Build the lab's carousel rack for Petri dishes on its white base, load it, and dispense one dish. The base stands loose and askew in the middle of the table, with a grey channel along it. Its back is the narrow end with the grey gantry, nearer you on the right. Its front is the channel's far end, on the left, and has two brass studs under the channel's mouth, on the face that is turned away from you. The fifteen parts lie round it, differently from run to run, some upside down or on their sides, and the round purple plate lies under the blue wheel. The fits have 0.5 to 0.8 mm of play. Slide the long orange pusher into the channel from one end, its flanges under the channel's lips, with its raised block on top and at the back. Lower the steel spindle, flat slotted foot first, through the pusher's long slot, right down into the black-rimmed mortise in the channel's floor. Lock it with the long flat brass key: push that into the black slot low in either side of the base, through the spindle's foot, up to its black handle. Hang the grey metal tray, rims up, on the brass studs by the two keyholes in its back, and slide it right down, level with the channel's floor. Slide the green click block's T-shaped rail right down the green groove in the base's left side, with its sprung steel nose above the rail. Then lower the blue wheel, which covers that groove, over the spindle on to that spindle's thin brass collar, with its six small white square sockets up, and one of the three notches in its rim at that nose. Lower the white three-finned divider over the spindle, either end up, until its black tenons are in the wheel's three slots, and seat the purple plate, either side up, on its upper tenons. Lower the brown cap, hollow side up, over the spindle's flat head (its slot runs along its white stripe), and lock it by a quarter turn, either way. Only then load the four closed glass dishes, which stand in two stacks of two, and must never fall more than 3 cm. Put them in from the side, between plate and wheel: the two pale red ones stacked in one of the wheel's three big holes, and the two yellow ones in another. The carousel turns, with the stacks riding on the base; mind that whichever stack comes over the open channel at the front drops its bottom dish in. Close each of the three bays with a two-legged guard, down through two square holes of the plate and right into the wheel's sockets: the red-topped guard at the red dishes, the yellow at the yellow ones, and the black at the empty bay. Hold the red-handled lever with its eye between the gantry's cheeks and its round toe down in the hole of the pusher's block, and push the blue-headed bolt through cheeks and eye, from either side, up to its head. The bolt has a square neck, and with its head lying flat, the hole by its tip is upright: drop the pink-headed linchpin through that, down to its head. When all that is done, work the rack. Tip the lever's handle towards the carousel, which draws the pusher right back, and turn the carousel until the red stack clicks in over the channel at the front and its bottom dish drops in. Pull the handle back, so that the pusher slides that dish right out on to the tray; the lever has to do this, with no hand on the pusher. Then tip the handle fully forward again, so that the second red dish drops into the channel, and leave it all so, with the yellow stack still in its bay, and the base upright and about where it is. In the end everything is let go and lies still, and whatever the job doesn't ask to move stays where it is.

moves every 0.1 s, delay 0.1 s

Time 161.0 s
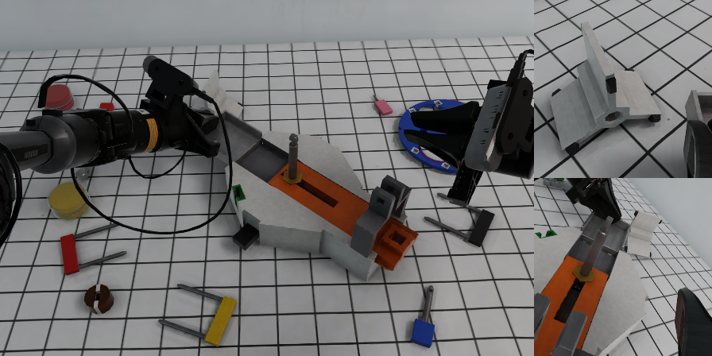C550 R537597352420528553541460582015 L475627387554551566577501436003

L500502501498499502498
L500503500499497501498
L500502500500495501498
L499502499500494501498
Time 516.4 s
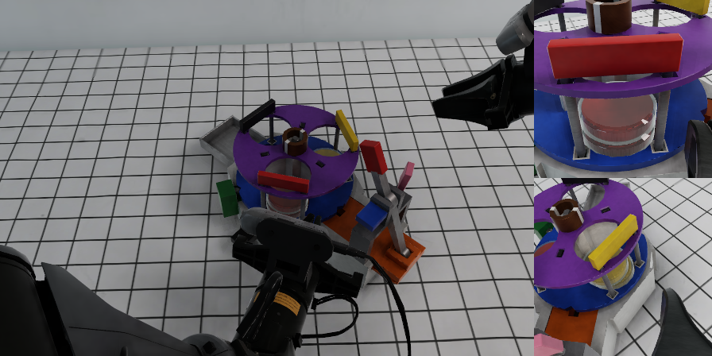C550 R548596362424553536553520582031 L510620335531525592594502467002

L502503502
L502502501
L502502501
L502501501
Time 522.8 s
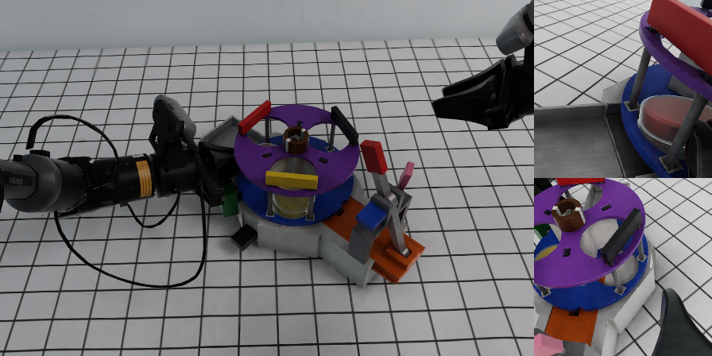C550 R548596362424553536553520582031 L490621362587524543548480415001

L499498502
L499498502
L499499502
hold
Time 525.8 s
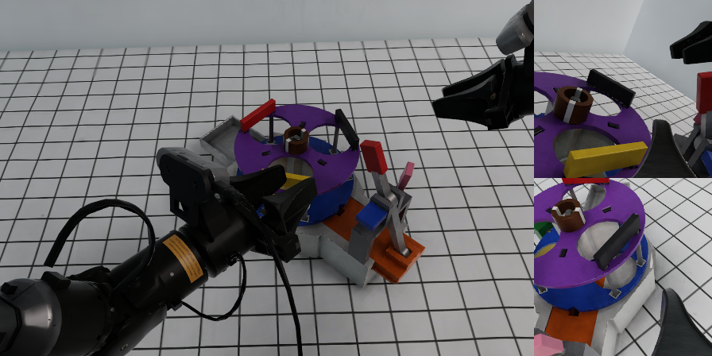C550 R548596362424553536553520582031 L506595330571504570566461436040

L518496492496497492500
L519497496497498493500
L519497498498498494500
L516497501500500496500
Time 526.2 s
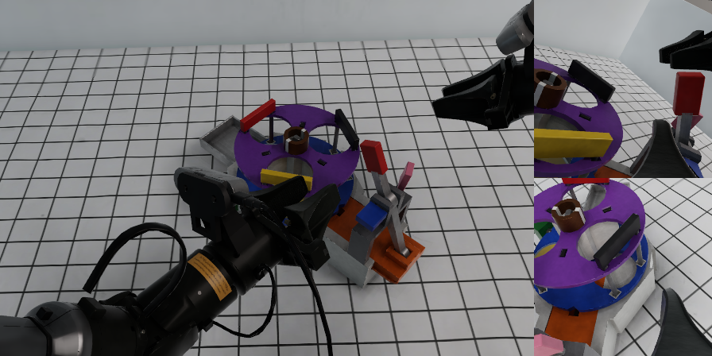C550 R548596362424553536553520582031 L511595329568502573565452441040

L513497502
L511498503
L511498502
L511498502501501500500
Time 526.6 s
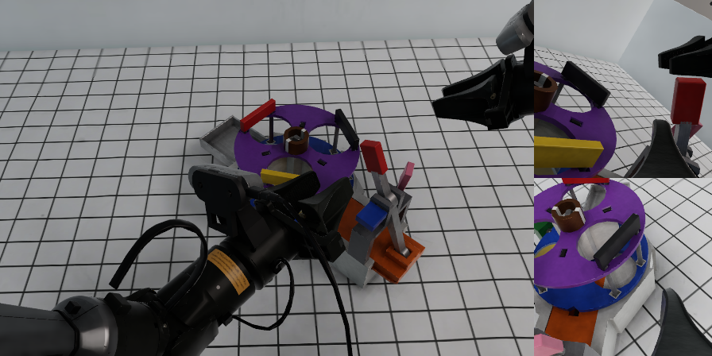C550 R548596362424553536553520582031 L514595331567501574565451441040

L511499501
L508499499
L506501498
L505502496
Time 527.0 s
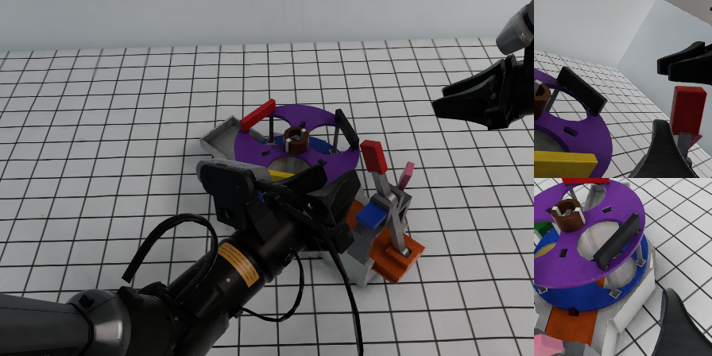C550 R548596362424553536553520582031 L515594332567500574564450442040

L505501496
L505501496
L505501496
L504501497
L503501498
L502501499
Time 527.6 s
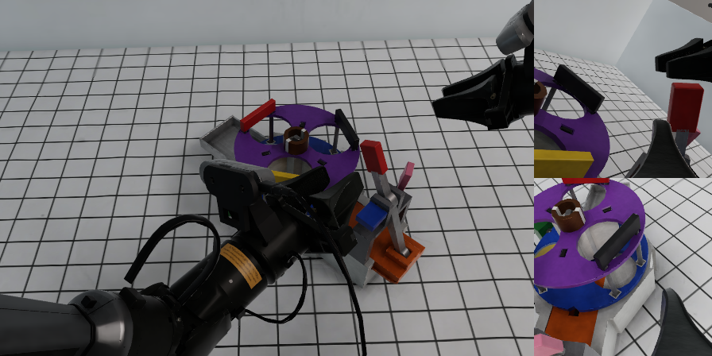C550 R548596362424553536553520582031 L516594331567500574564451441040

hold
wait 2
L508500506
L514499511501501501500
L516499512502501502500
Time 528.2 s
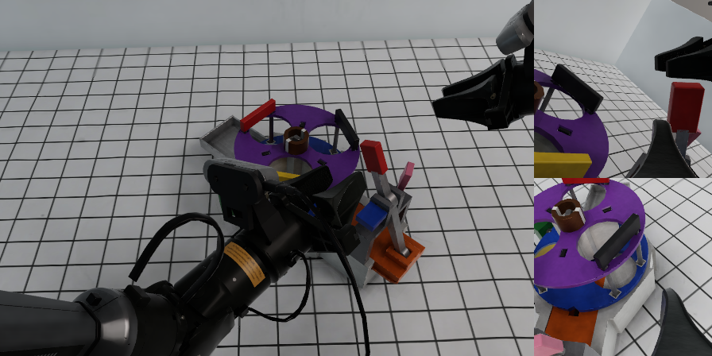C550 R548596362424553536553520582031 L518594333568500573564452441040

L514500511
L512500510
L510500509
L508500507
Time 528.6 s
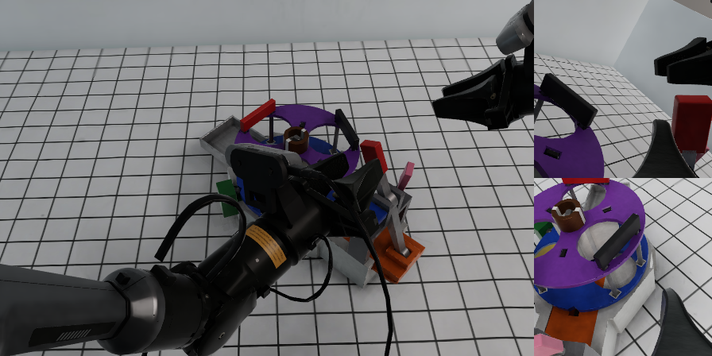C550 R548596362424553536553520582031 L522594337568500573565453439040

L506500505
L505500505
L505500506
L506500507
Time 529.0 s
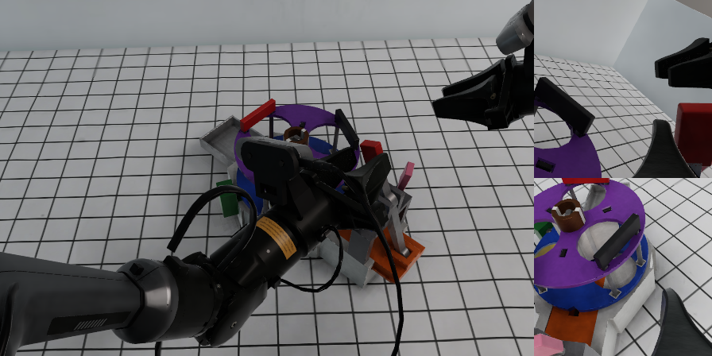C550 R548596362424553536553520582031 L524595339569500573565454439040

L504499505
L501499502
L500500501
hold
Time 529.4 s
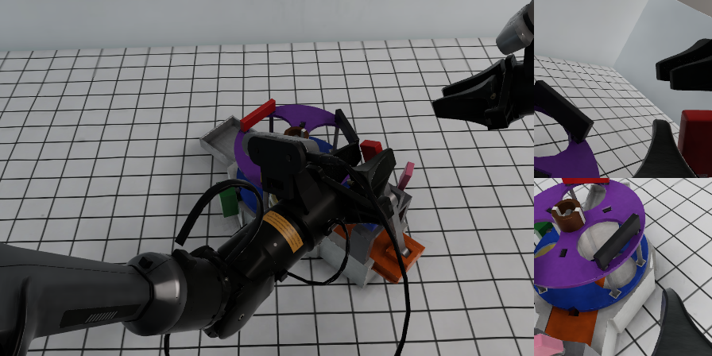C550 R548596362424553536553520582031 L526595340569500573565454439040

hold
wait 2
L499499500500500499460
L499499500500500499460
L499499500500500499474
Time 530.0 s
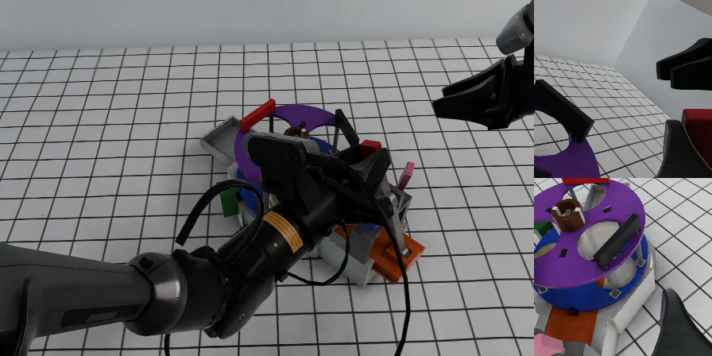C550 R548596362424553536553520582031 L526595340569501573565454439022

L499499500500500499479
L499499500500500500479
L499499500500500500479
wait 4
L502498498503500503490
L504497497506500505490
L506496495510500509490
L508495493513500512490
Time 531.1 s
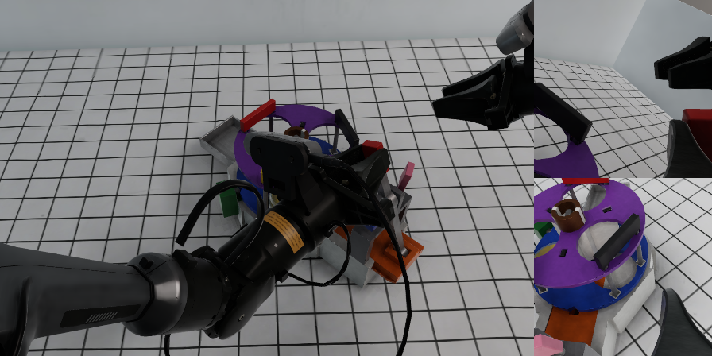C550 R548596362424553536553520582031 L526594339569500572566459437022

L509495492514499514490
L509496491515499515490
L510497491515499515490
L510497491515499515490
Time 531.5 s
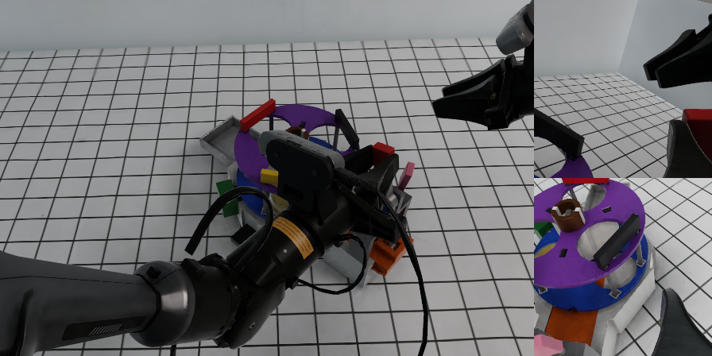C550 R548596362424553536553520582031 L528593337569500572571479432022

L510498491514499515490
L510498491515499516490
L510499491515500516490
L510500491515500515490
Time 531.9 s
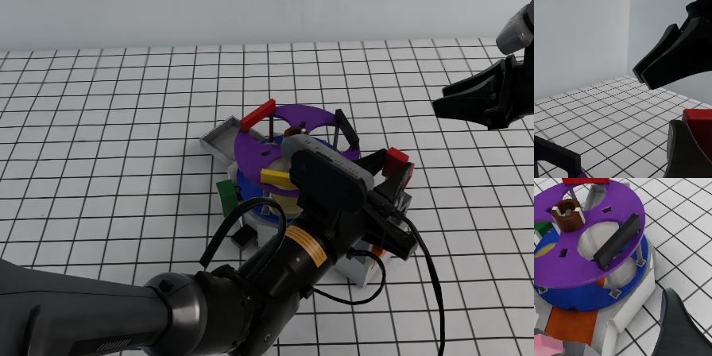C550 R548596362424553536553520582031 L531593334569500572572502431022

L510501492514499515490
L510501491514499515490
L510502492515499515490
L509503492514499514490
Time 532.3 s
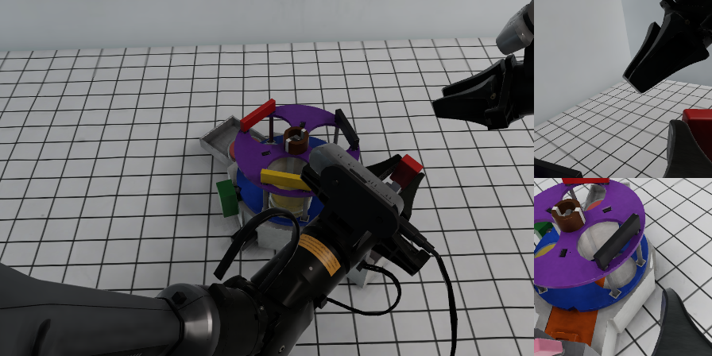C550 R548596362424553536553520582031 L534593332569501572570524433022

L507502494511500510490
L506502494510500509490
L506502494510499510490
L505501495508499507490
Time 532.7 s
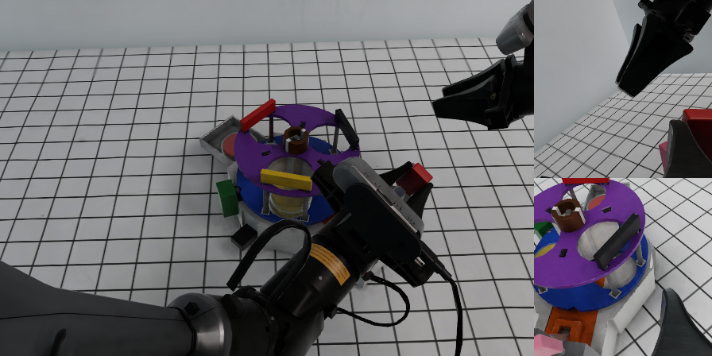C550 R548596362424553536553520582031 L535594331569501572567537435022

L505501496507499506490
L505502496507499506490
L505502496507500507490
L505501496507500506490
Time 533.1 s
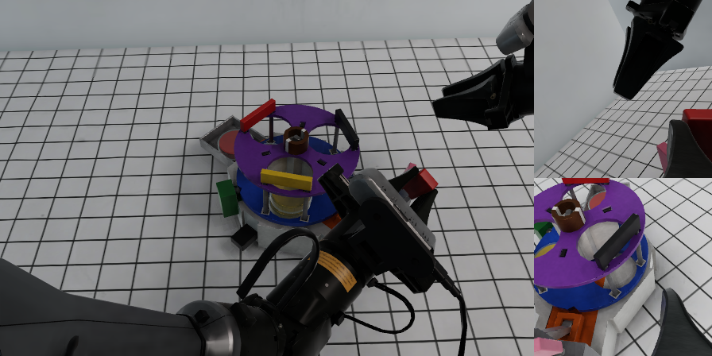C550 R548596362424553536553520582031 L536595329569501572564546439022

L504501497505500504490
L503500498503500502490
L502500498503500502490
L502500499503500502490
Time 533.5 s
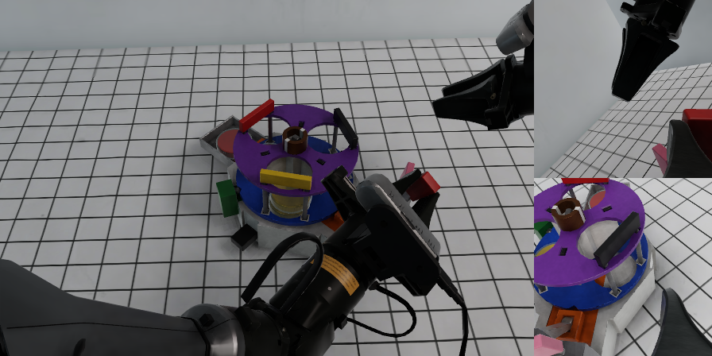C550 R548596362424553536553520582031 L537595329569501573563550440022

L502500499503500502490
L502500499502500502490
L502500499502500502490
L502500499
hold
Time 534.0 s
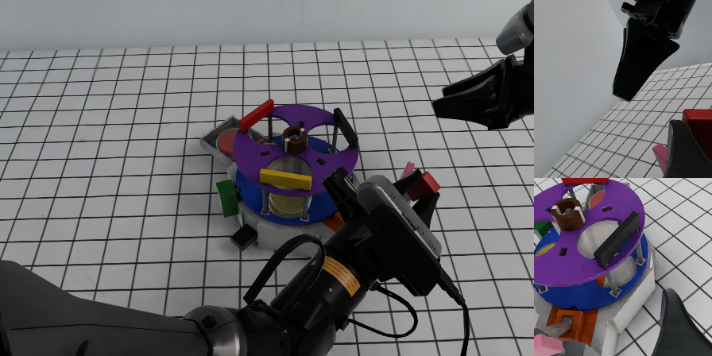C550 R548596362424553536553520582031 L537595329568501573563550441022

hold
hold
hold
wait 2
L499499501498500498490
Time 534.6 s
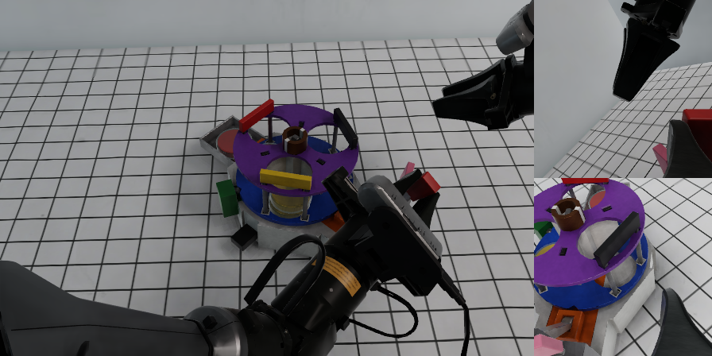C550 R548596362424553536553520582031 L537595329568501573563551441022

L496498504494500495490
L494497506490500490490
L492496508485500486490
L490495510481500482490
L488494511478500479490
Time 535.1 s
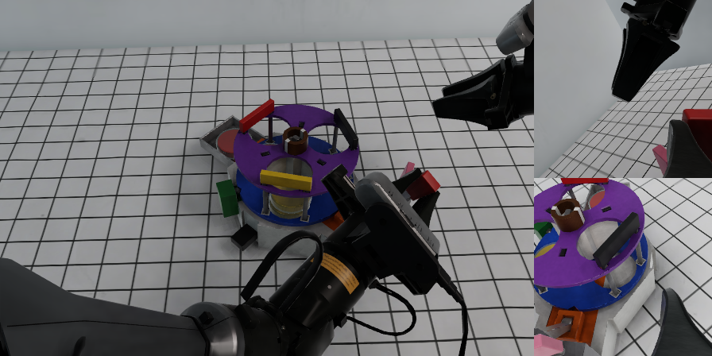C550 R548596362424553536553520582031 L537594330569501572564546438022

L487495511476499476490
L486496512475499476490
L486497512475499476490
L486498512475499476490
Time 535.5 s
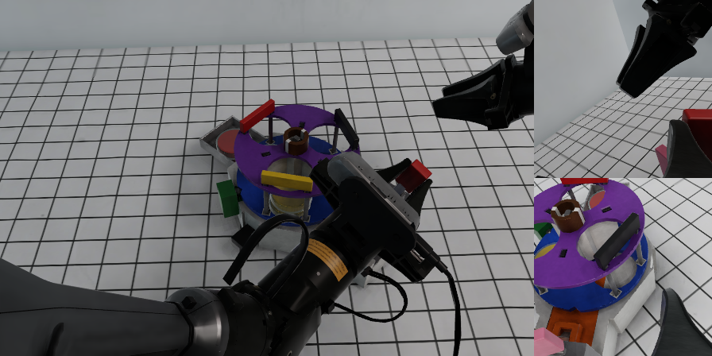C550 R548596362424553536553520582031 L535593332570500571568529433022

L485499512474499476490
L485500512474499476490
L485501512474499476490
L485502512474498476490
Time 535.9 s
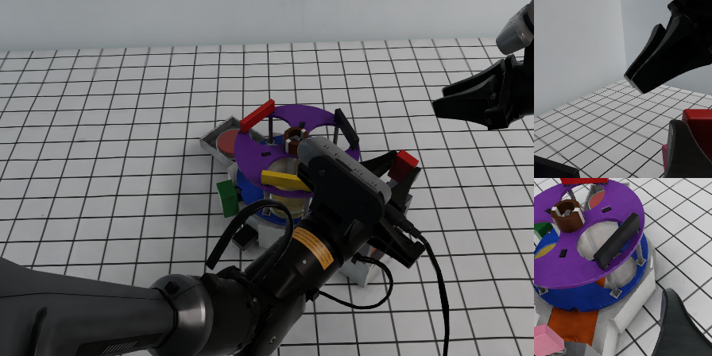C550 R548596362424553536553520582031 L532593334570500571571507430022

L485503512474498476490
L486504512474498477490
L488504510478498481490
L488505509479498481490
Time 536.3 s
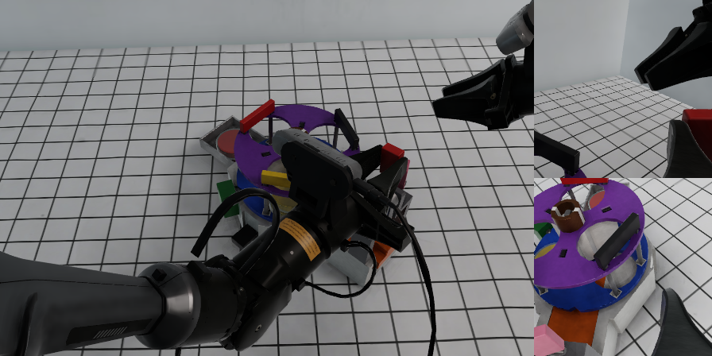C550 R548596362424553536553520582031 L529593337570499571570483431022

L488505510479498481490
L489505509481498483490
L489505508481498483490
L489505508482498484490
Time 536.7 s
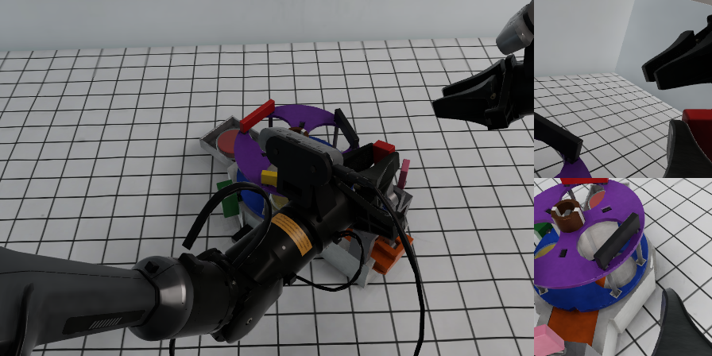C550 R548596362424553536553520582031 L528593338570499571568471433022

L489506508482498484490
L490506508483498485490
L491505507485498487490
L492504506487498489490
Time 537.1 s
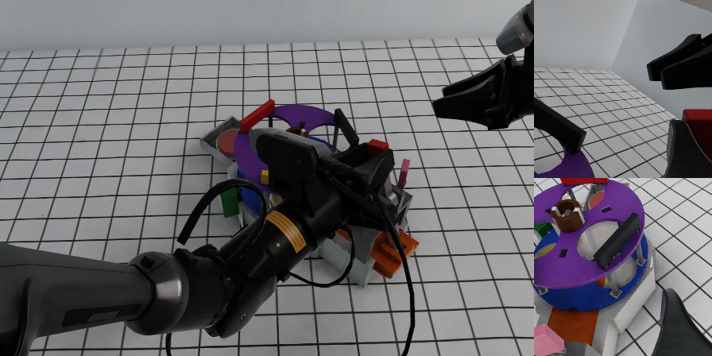C550 R548596362424553536553520582031 L527594339571499571565462434022

L493504505488497490490
L493504505488497490490
L493504505488497490490
L493504505488497490490
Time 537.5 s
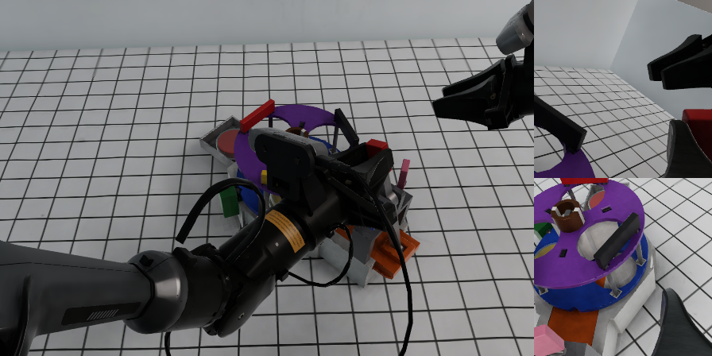C550 R548596362424553536553520582031 L527594339571499571565461435022

L494504504489498491490
L495503503491498493490
L496502502494499495490
L497501501496499497490
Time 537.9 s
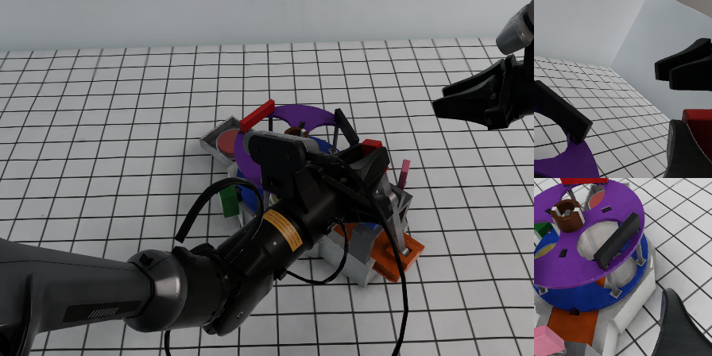C550 R548596362424553536553520582031 L526595340569500572563452439022

hold
hold
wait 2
L499500499499500500516
L499500499499500500516
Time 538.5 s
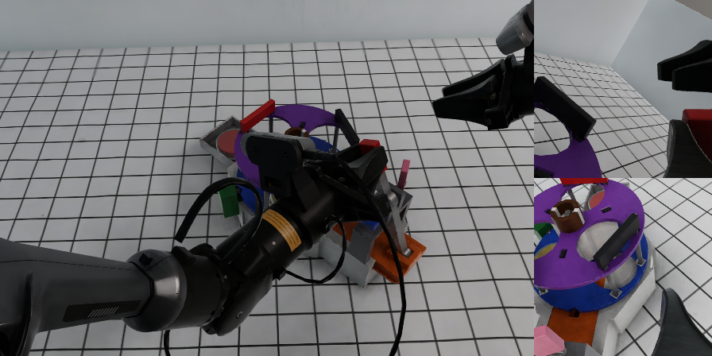C550 R548596362424553536553520582031 L525595340569500572563450440023

L499500499500500500514
hold
hold
hold
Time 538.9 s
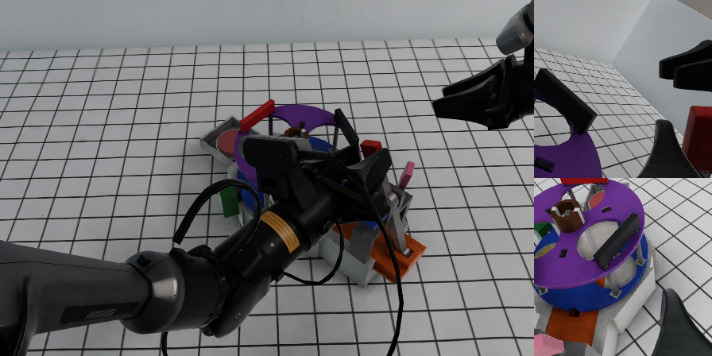C550 R548596362424553536553520582031 L525595340569501573562448442037

hold
L492499492
L483499483
L472498477500500501500
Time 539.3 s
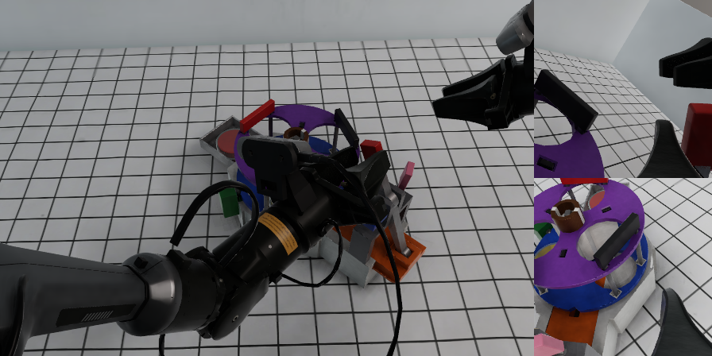C550 R548596362424553536553520582031 L524596339569501573563450441037

L466495476499500502500
L471494481
L469499490497499504500
L465505497494498507500
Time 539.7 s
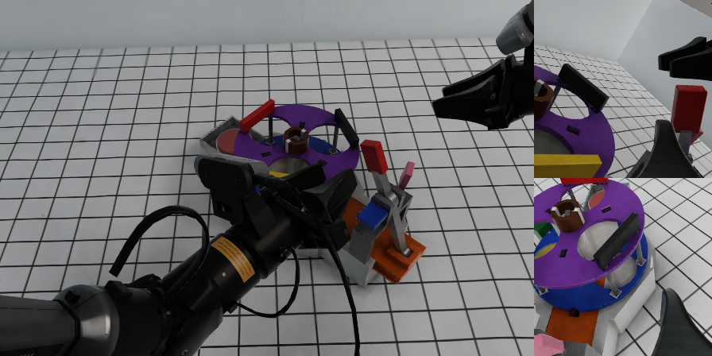C550 R548596362424553536553520582031 L512593331568503573565451442037

L459510501492497509500
L471510501494498507500
L474515504493497506500
L473520507492496505500
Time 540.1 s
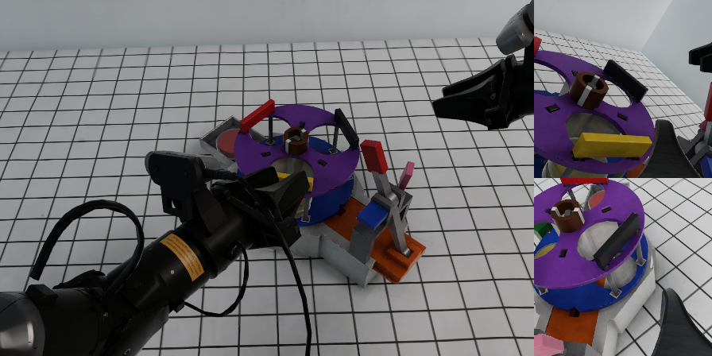C550 R548596362424553536553520582031 L502595332564512575570452447037

L466524511490494506500
L475520508492496504500
L476521509491495503500
L474523512489494502500
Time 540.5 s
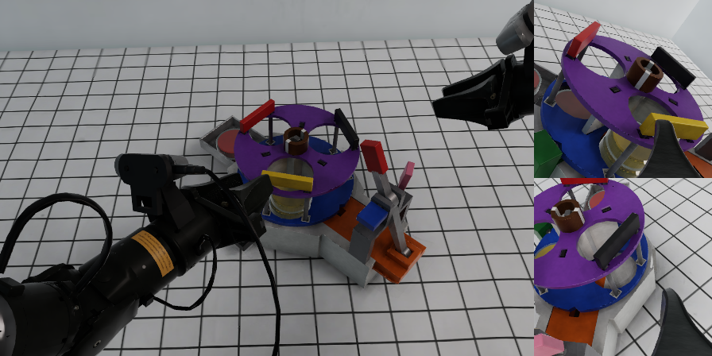C550 R548596362424553536553520582031 L491601335559522578576452457037

L471527514487493502500
L478524511489495502500
L482520510490496502500
L484515510492496501500
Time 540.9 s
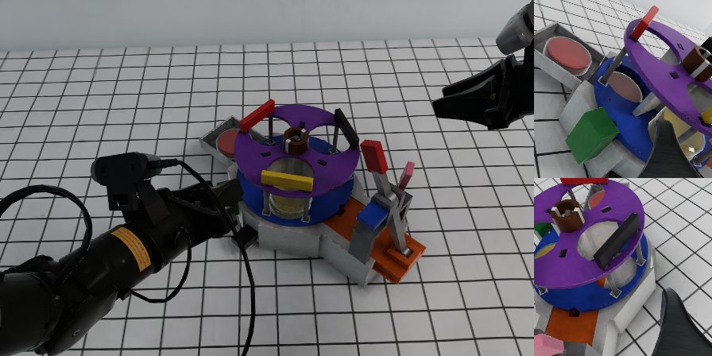C550 R548596362424553536553520582031 L483608338552532579580449468037

L485514511492496501500
L486513510493496500500
L490510508494497500500
L492508506495497501500
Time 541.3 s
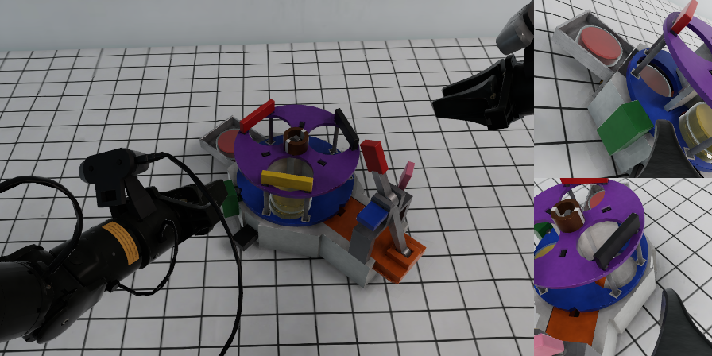C550 R548596362424553536553520582031 L478611340549537579581447474037

L492506505496498501500
L492506505497498501500
L491505504497498501500
L492505504497498501500
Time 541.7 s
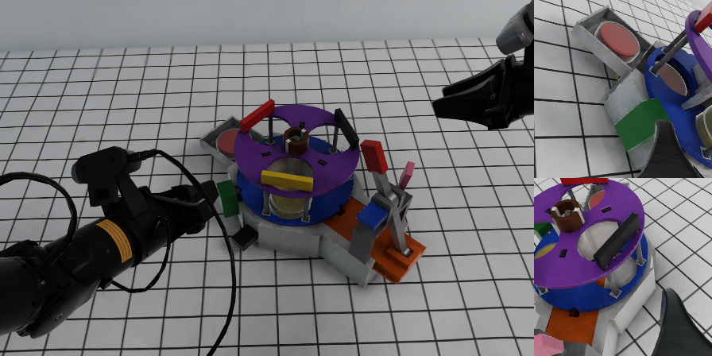C550 R548596362424553536553520582031 L475613341546541579582447479037

L493505504497498501500
L496503504
L499501503
L500501503
